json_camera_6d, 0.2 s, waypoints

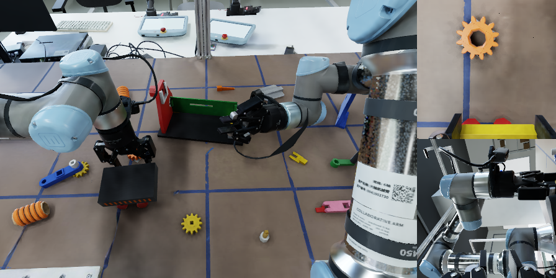R 39 -33 577, -89 16 -43, -16 78 61, 28. L -205 77 660, 9 70 71, 99 -10 -3, 80. Camera 612, -2 -65 -76
{"right": {"position": [0.039, -0.033, 0.577], "rotation": [-0.432, -0.609, 0.665, -0.159, 0.777, 0.609], "gripper": 0.028}, "left": {"position": [-0.205, 0.077, 0.660], "rotation": [-0.053, -0.711, 0.701, 0.995, -0.101, -0.027], "gripper": 0.080}}

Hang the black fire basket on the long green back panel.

{"right": {"position": [0.039, -0.033, 0.578], "rotation": [-0.430, -0.609, 0.666, -0.158, 0.777, 0.609], "gripper": 0.028}, "left": {"position": [-0.158, 0.020, 0.621], "rotation": [-0.204, -0.750, 0.629, 0.902, -0.394, -0.177], "gripper": 0.040}}
